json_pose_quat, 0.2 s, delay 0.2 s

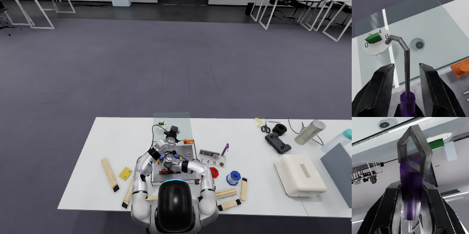R 421 25 154, 91 -2 -41, 16 94 30, 16. L 455 3 207, 81 -11 -57, -28 -94 -21, 25. Camera -108 13 1027, 65 -3 -76, -3 -100 2
{"right": {"position": [0.421, 0.025, 0.154], "rotation": [0.539, 0.150, 0.825, 0.083], "gripper": 0.016}, "left": {"position": [0.455, 0.003, 0.207], "rotation": [0.028, -0.869, 0.174, -0.462], "gripper": 0.025}}

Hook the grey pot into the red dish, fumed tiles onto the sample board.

{"right": {"rotation": [0.540, 0.149, 0.824, 0.084], "gripper": 0.000}, "left": {"position": [0.436, 0.007, 0.220], "rotation": [0.030, -0.869, 0.174, -0.462]}}
